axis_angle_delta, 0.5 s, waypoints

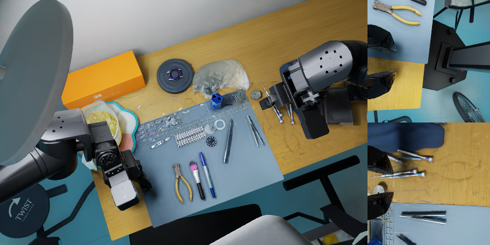R 453 -273 44, 13 3 -99, -17 99 0, 32. L 263 150 58, -43 -12 -89, -26 97 -1, 32. Camera 194 39 960, 26 -5 -96, -19 -98 0

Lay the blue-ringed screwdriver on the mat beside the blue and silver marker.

right position: -0.2 -1.3 0.0; rotation: -0.71 0.52 -0.47 0.4; gripper: 3.1
left position: 0.0 0.0 0.0; gripper: 3.2
